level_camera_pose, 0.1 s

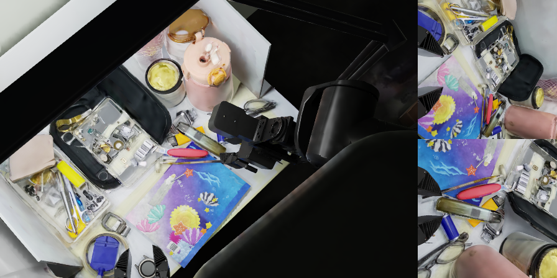R 42 954 213, -43 89 12, 30 2 96, 27. L -121 912 5, -12 62 78, 99 0 15, 41. Camera 1007, 0 97 24, 100 0 0
R510738303457589512530502596027 L470728251488562578599500515041

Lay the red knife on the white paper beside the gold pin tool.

R502738303454588509520501598027 L470728251488562578599500515042
